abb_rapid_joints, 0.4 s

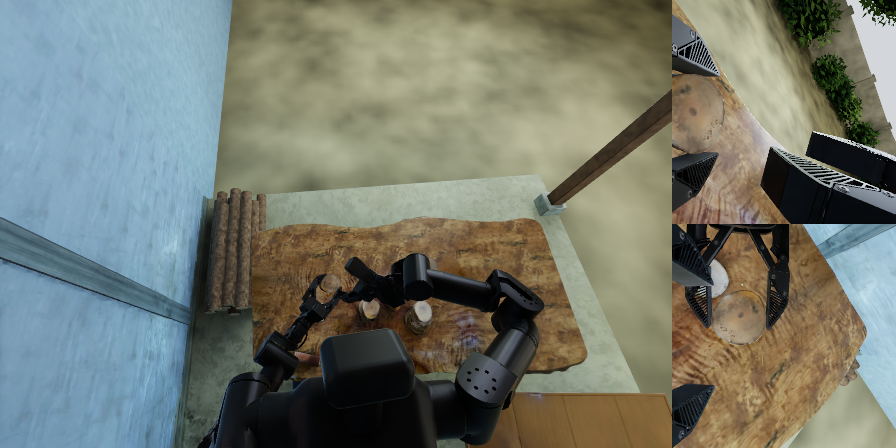R joints -58 -49 73 -127 -94 53 -38, 370 -16 224, 36 44 -82, 77 -64 0, 86. L joints 20 24 -23 -113 -12 4 -7, 393 35 160, 78 -54 -30, -62 -71 -33, 70. Camera 68 45 1310, 44 -3 -90, -6 -100 0
T_ROB_R: MoveAbsJ [-58.4,-49.3,72.9,-127.0,-94.3,52.6,-37.6], vmax, fine, tool0;
T_ROB_R: g_MoveTo 85.9;
T_ROB_L: MoveAbsJ [20.4,23.8,-23.0,-113.4,-12.4,4.4,-7.2], vmax, fine, tool0;
T_ROB_L: g_MoveTo 70.1;

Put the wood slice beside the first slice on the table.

T_ROB_R: MoveAbsJ [-60.7,-50.6,77.4,-124.6,-96.3,65.9,-34.9], vmax, fine, tool0;
T_ROB_R: g_MoveTo 100.6;
T_ROB_L: MoveAbsJ [25.7,31.1,-14.7,-97.5,6.6,-14.8,-18.5], vmax, fine, tool0;
T_ROB_L: g_MoveTo 55.5;
